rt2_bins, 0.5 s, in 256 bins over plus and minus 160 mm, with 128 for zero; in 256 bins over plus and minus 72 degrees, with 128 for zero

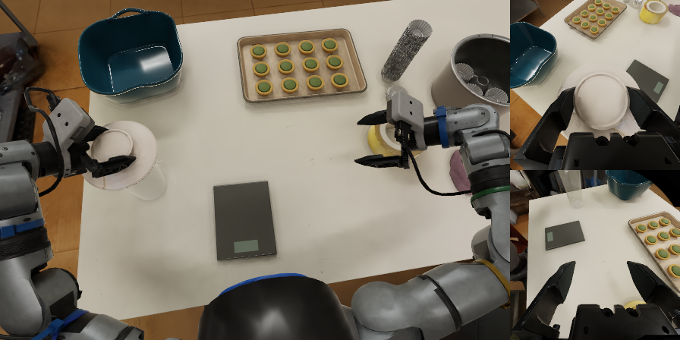R 291 -243 166, 32 74 -59, 91 -41 -2, 80. L 360 196 203, 40 -64 -66, -85 -53 0, 69. Camera 82 13 652, 37 -8 -92, -22 -98 0

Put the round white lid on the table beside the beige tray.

0 128 128 128 128 128 128 7 128 127 148 128 128 147 80
